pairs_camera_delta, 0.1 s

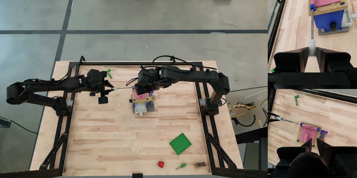R 79 -3 909, -27 19 95, 92 -24 31, 12. L -128 -3 964, 68 8 72, 7 98 -17, 14. Camera 1027, 1 -42 -91

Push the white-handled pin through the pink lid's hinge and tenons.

R: position x=-2 y=+12 z=+28 rotation rx=+0.1 ry=+0.0 rz=-0.1 grip=-1 | L: rotation rx=+0.0 ry=-0.1 rz=-0.1 grip=-14
